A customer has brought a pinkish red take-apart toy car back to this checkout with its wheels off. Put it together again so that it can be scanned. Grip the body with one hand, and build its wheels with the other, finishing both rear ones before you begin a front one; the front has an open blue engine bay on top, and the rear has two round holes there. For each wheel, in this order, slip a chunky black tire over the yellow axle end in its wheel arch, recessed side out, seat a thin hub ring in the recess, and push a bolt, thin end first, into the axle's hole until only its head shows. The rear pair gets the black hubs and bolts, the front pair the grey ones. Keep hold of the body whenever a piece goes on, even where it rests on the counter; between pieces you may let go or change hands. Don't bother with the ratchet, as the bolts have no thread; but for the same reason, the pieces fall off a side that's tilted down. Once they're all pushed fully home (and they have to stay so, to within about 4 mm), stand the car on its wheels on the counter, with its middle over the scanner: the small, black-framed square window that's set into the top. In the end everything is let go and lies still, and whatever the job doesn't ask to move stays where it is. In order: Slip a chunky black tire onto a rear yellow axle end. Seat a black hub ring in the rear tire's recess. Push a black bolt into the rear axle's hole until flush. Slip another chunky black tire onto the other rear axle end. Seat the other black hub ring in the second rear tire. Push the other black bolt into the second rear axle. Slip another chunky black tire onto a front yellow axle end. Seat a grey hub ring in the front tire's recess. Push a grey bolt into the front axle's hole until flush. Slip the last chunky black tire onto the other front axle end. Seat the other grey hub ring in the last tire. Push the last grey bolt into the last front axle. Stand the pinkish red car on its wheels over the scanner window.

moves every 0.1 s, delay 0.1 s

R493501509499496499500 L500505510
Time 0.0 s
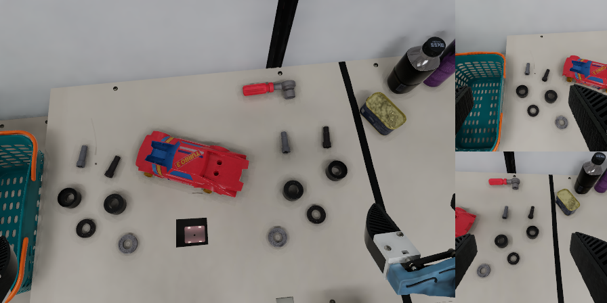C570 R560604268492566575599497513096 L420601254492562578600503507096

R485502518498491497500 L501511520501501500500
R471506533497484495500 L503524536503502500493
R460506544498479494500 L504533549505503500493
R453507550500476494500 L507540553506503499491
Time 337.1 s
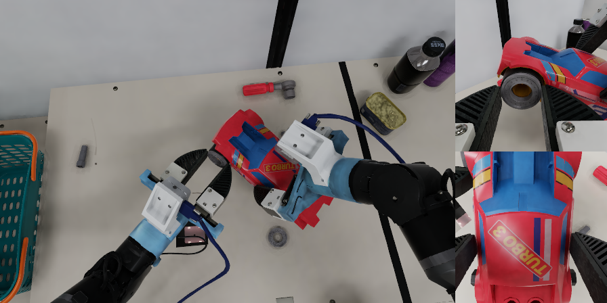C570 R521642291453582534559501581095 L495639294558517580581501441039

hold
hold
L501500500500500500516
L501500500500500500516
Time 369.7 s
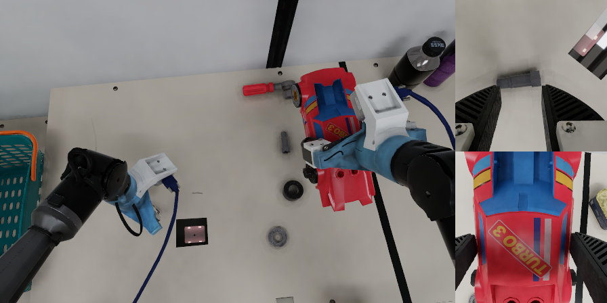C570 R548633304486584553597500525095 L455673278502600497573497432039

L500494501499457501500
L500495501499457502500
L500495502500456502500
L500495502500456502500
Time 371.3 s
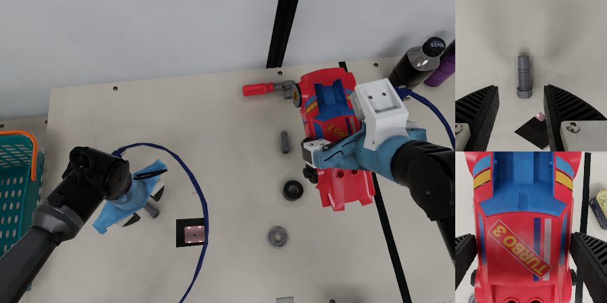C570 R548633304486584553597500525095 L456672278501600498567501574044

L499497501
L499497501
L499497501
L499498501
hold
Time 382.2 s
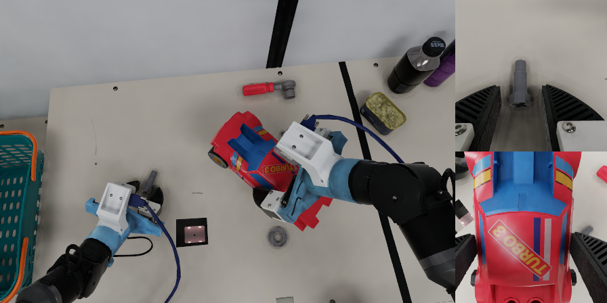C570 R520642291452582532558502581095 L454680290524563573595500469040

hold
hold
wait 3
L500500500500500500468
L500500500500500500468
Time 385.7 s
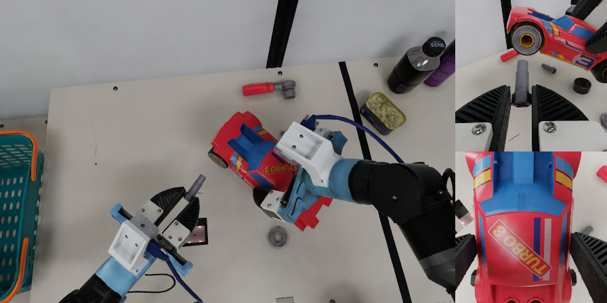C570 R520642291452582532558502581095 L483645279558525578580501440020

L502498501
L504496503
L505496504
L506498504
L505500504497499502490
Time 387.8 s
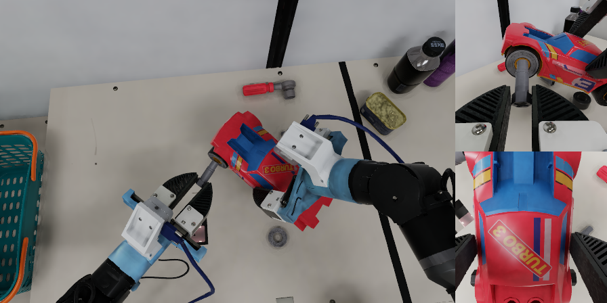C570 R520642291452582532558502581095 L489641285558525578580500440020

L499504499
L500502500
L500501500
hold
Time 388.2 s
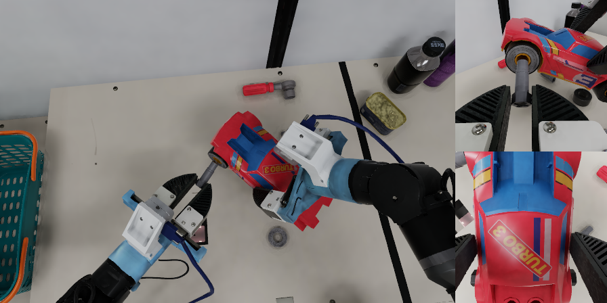C570 R520642291452582532558502581095 L488642284558526577580500440020

hold
L500499502
L500499503
L500499504
L501500503500500499490
L501501503
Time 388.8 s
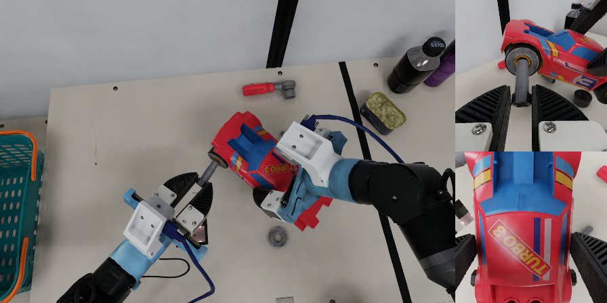C570 R520642291452582532558502581095 L489641285558526577580500440020

L500501503
L500501502
L500501502
L500501502
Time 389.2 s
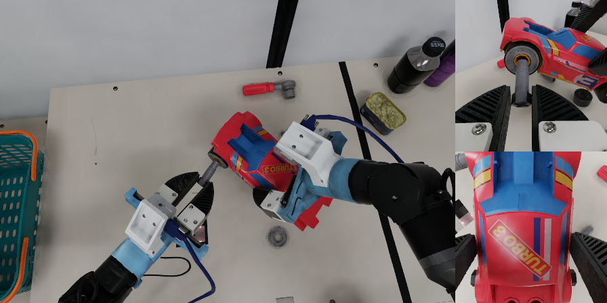C570 R520642291452582532558502581095 L489642285558526577580500440020

L500501502
L500500502499500501490
L501500502497500502490
L501498503494500504490
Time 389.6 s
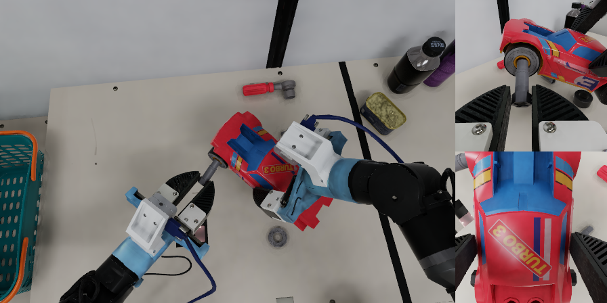C570 R520642291452582532558502581095 L490642286558527577580500440020

L501497503492500506490
L500498501494500505490
L499500500496500503490
hold
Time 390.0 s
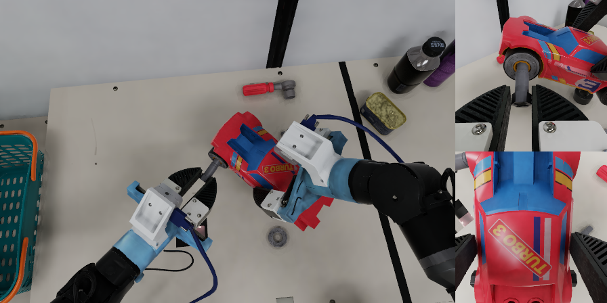C570 R520642291452582532559502581095 L490641287556535575580500440020

hold
hold
hold
hold
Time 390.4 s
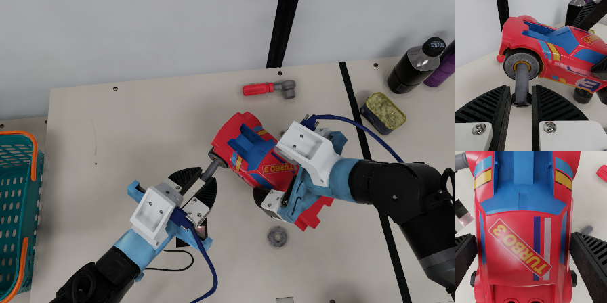C570 R520642291452582532558502581095 L490641287556535575580500440020

hold
hold
hold
L499500501497500502490
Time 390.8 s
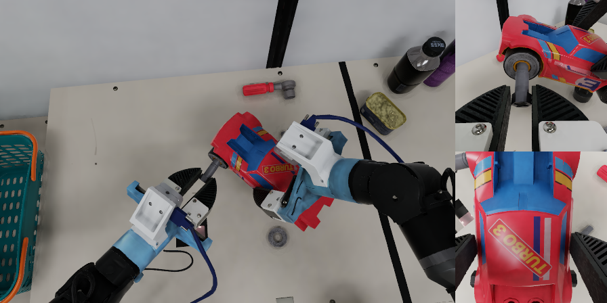C570 R520642291452582532558502581095 L490641287556536575580500440020

L499501502494499505490
L499499502492499507490
L500498502491500507490
L500497501490500507490
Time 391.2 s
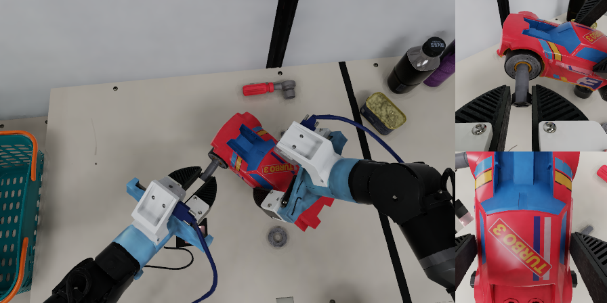C570 R520642291452582532558502581095 L490641287553545572580501440020

L500496501490500507490
L500496502491500507490
L501496503492500506490
L504497506494500504490
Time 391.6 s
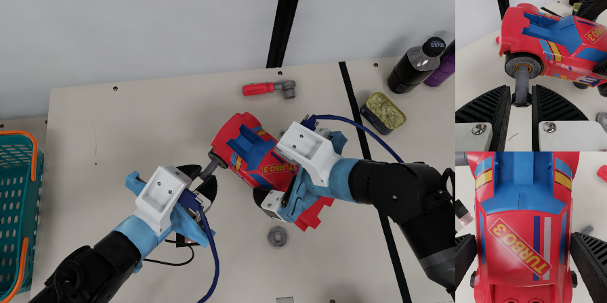C570 R520642291452582532559502581095 L490639287549556566580500440020

L507498508496500503490
L508498510
L508499510
L506499507
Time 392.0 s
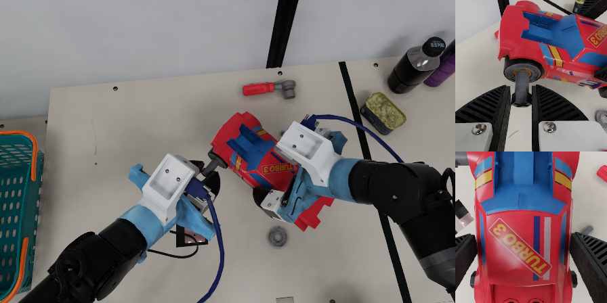C570 R520642291452582532559502581095 L491639289548560564580500440020

L504499504
L503499503501500499514
L503499503501500499511
L503499503501500499507
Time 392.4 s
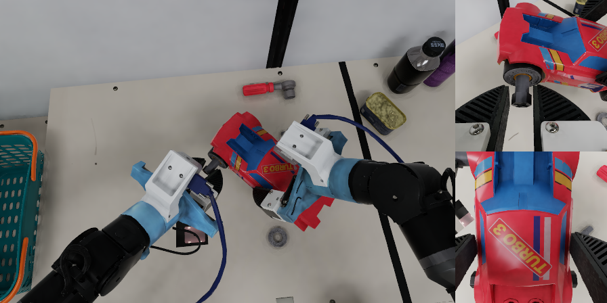C570 R520642291452582532559502581095 L492639290547560564580500440030

L503499503
L502498502
L502498502
L498499497
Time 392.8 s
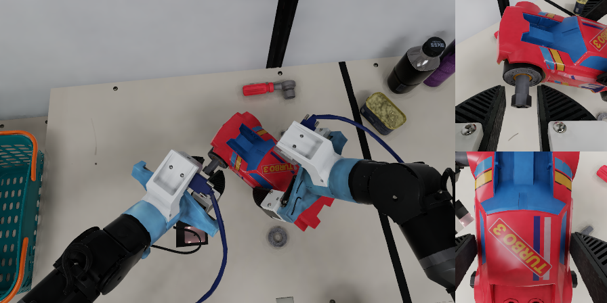C570 R520642291452582532559502581095 L492639290548560564580500441030

L493502491
L488505484499501500500
L484507480
L485507482
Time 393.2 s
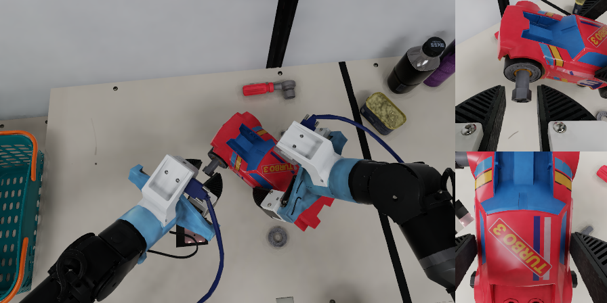C570 R520642291452582532559502581095 L490640287548560564580500440030

L488506485
L492504490
L495502494
L500502500500500501476
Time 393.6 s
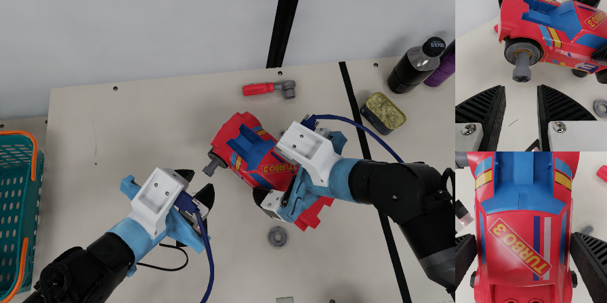C570 R520642291452582532559502581095 L488640284549560564580499440030

L503502504500500501476
L506502507500500500489
L508501509
L509500509
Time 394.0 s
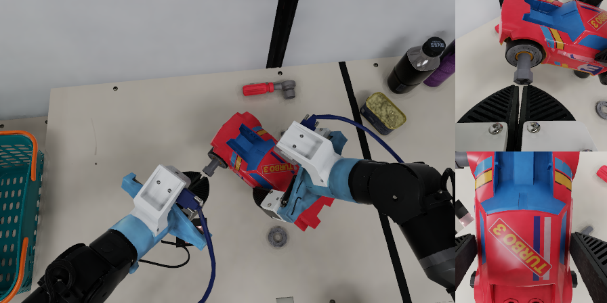C570 R520642291452582532559502581095 L489641286548560564580500440003

L510500509
L508500507
L507500506
L506500504
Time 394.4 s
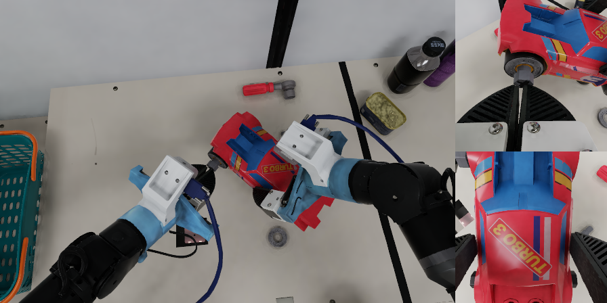C570 R520642291452582532559502581095 L491641289548560564580500440003

L506500504
L505500503
L504500502
L503500501
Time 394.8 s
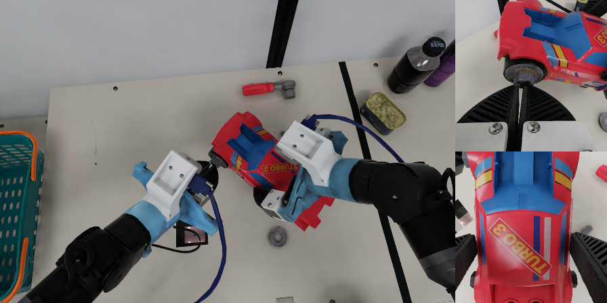C570 R521642291453582533559502581095 L492641291548560564580500440003

R499499499 L503500500
R498500498 L499500496499501501500
R498500498 L496499493
R498500498 L492499489497501503500
R499500499 L489499485495500504500
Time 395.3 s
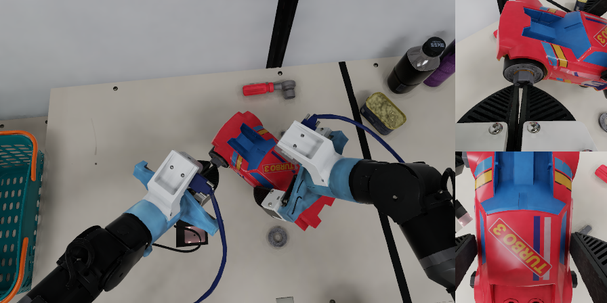C570 R520642291452582533559502581095 L492641290548561563580500440003

L488501484495500504500
L488501485496500503500
R501499502 L492501489497500502500
L494502492497500502500
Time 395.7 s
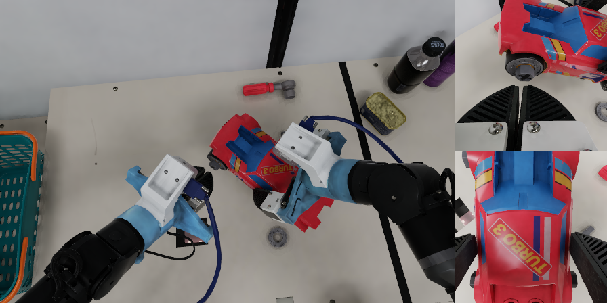C570 R520642290452582532558502582095 L489640287546563562580500440003

L495505493497500502500
L495504494
L496503495
L496503495
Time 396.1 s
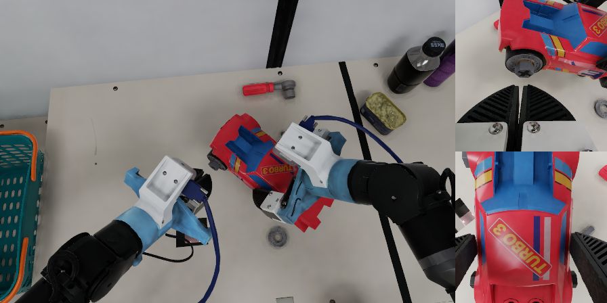C570 R520642290452582532558502582095 L489640286546565561580500440003

L497502496
L498503497
L499503497
L499503498
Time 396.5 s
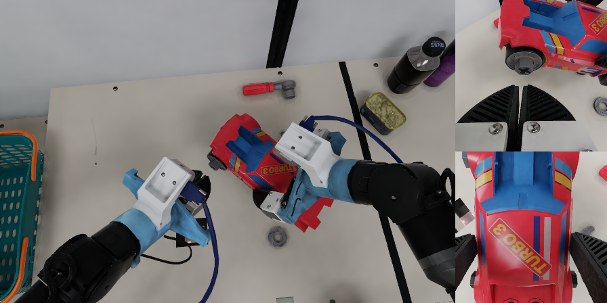C570 R520642290452582532558502582095 L488640286545565560580500440003

L499502499
hold
hold
hold
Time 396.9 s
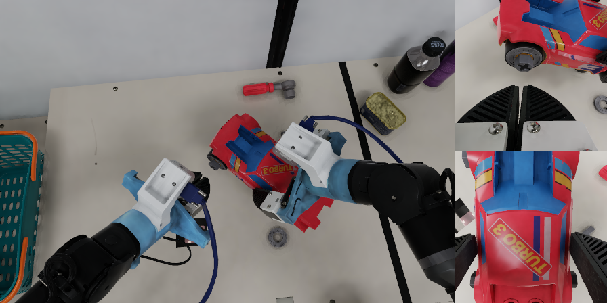C570 R520642290452582532558502582095 L488641285545566560580500440003

L495502493
L489503486
R496503499500503500490 L472511485496496503510
R492507499499506499490 L460516488492492505510
R486512497497510497490 L448521490487489507528
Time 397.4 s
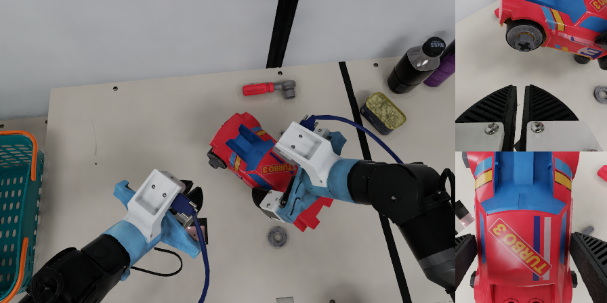C570 R519642291452581534561503580095 L481643281542569559582499442012

R483517495495512495490 L443525490484487509524
R480521494493516494490 L439526490481485510536
R477524495493519494490 L437526490479483510525
R475524496493521494490 L435524488477482511537
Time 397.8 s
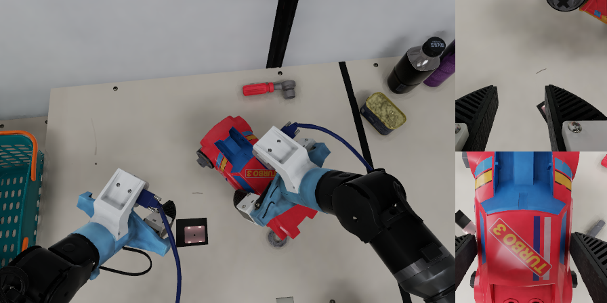C570 R512647288462586535573504569095 L461651277525583549590498457057

R472521498494522494490 L435520487477481510526
R471518499494523494490 L446515487480483508526
R471518499494523495490 L457511487484486506514
R473520497493523494490 L475506493490492504507
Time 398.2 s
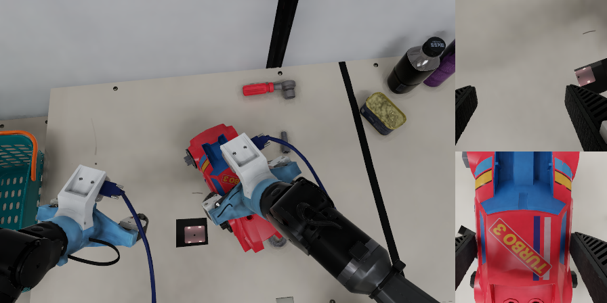C570 R500653286475590535588506547095 L443657271509594532597499476094

R475522496493522494490 L488502498495496502500
R477522496493521494490 L495500502
R479522497493520494490 L498500503
R485523497494516494490 L498500503
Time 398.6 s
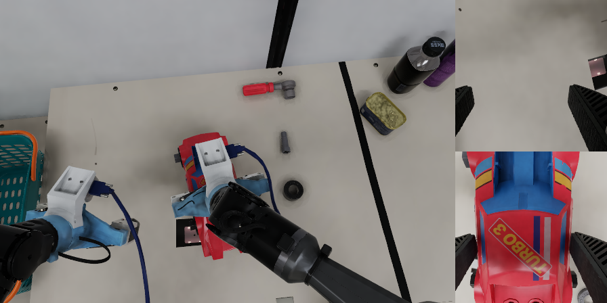C570 R490660284486594532597507523095 L440657270507596528598499478095

R489523498494513493490 L499500503
R497523498496508492490 L499500503
R503521499497504492490 L499500502
R506515500499501493490
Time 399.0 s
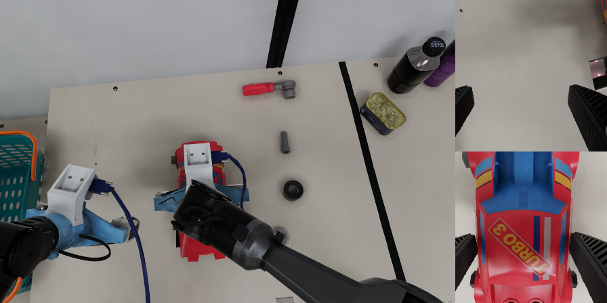C570 R485667283493596527599504511095 L440657271507596528598499479095

R507508501500500494490
R507503501501500495490
R507501501501499495490
R507502501501499495490
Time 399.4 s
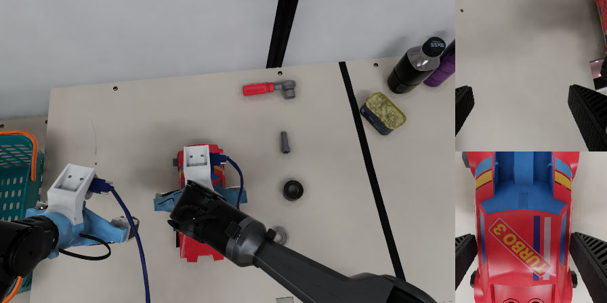C570 R485668283494596526599503510095 L440657271507596528598499479095

R507502501501499495490
R506502501501499496490
R504501501501499497490
R502501501
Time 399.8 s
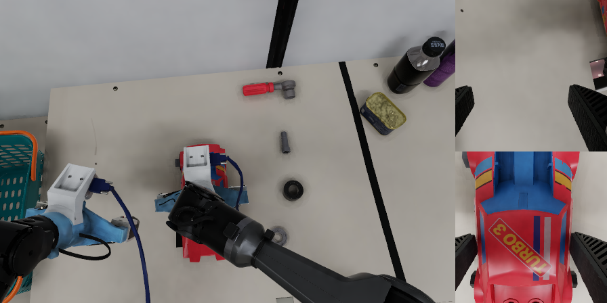C570 R487668283497596527599500511095 L440657271507596528598499479095

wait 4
R501502500
R501504499499500499490
R501506499
R501508499498500498490
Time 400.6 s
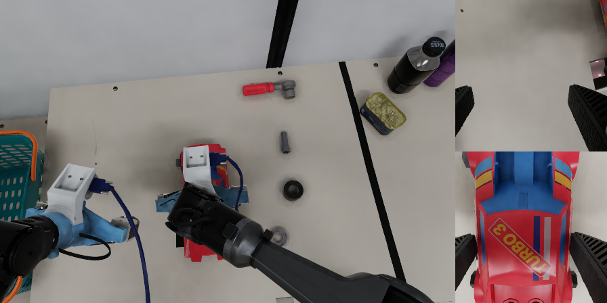C570 R487669283499596527599498511095 L440657271507596528598499479095

R501506499
R501503500
hold
hold
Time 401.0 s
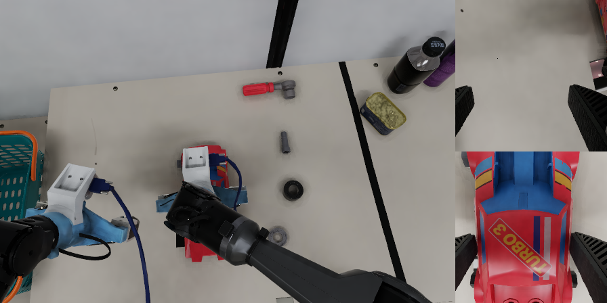C570 R487670283500596526599497511095 L440657271507596528598499479095

hold
hold
R500501499500500500514
hold
hold
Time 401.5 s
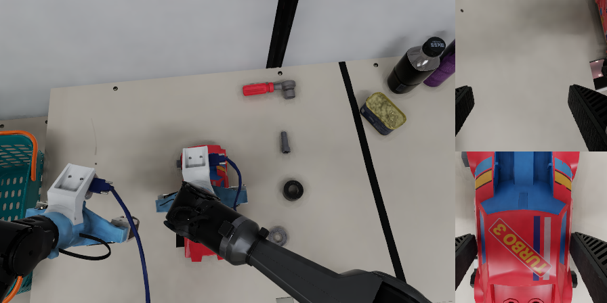C570 R487670283499596526599498511095 L440657271507596528598499479095

hold
R502501499
R502501499
R502501499
R501497499500500501500
R501493500501500502500
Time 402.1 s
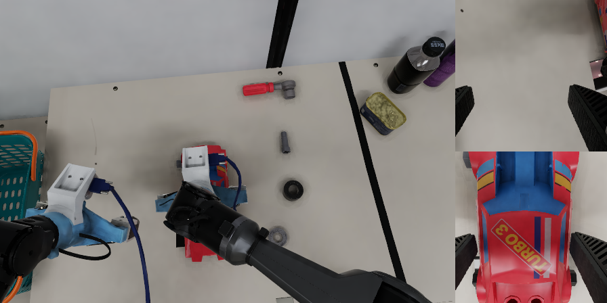C570 R487670283499596527599498511095 L440657271507596528598499479095

R501489500
R501488500501500502500
R501486499
R500483499499500500500
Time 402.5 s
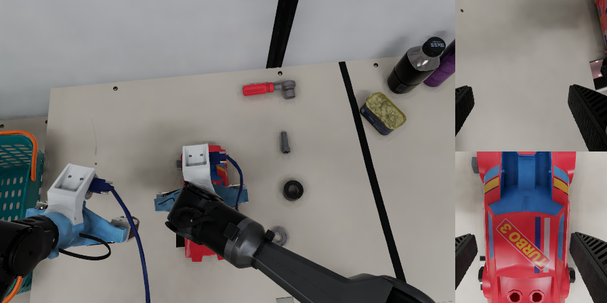C570 R487666283497596528599500511095 L440657271507596528598499479095

R500482499498500498500
R500483498498499497500
R500490497498499498500
R500497497
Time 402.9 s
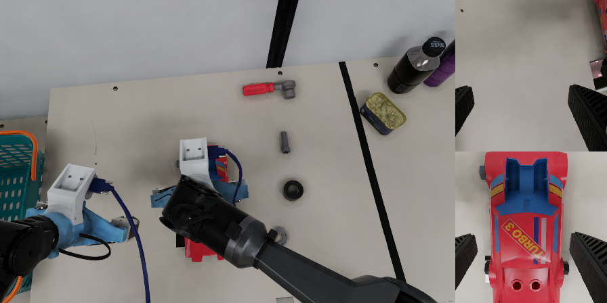C570 R487660284499596528599498511095 L440657271507596528598499479095

R500502498
R499502499
R498502499
R498502498
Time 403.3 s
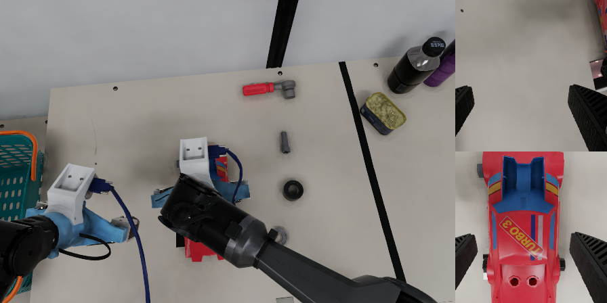C570 R487660283499596527599498511095 L440657271507596528598499479095

R499502499
R499502499
hold
hold
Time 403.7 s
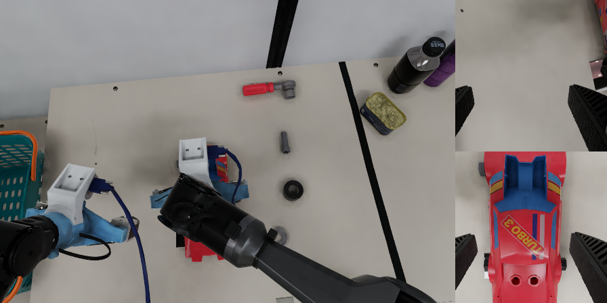C570 R487660283499596526599498511095 L440657271507596528598499479095

hold
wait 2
R504504506501497503500
R508507511502494507500
R519511517508490512491
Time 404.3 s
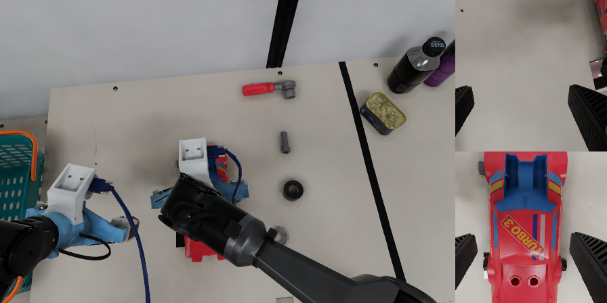C570 R488662284497597526599499514095 L440657271507596528598499479095

R527511522513488516491
R534508523518487517488 L509499505501498499500
R537505523521487517493 L519498511501496498500
R543503518525490514489 L537498518502492496500
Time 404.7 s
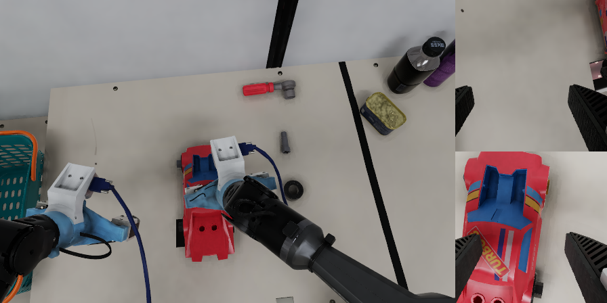C570 R499665290476589538595514528082 L442657272506596528598499481095

R549501514527492511492 L551498523503490494500
R555499508529496506489 L559498523503488492500
R554498503526495504493 L562498522504487491500
R536493502522498502500 L543498515503491493500
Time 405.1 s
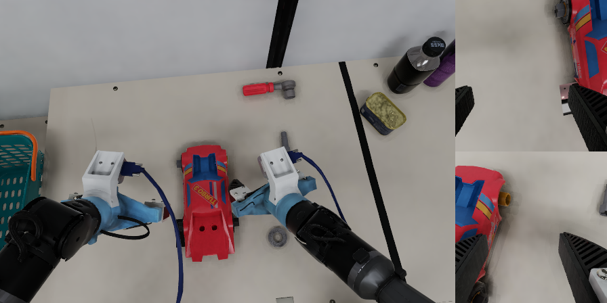C570 R518667293466574558592513537069 L459657279508595530600493493095

R531493499522500501493 L542500512503492494500
R537495499525503500493 L546501511502492494500
R545500498525506499494 L556502511502491493500
R544503496523505499500 L561503509502491492500
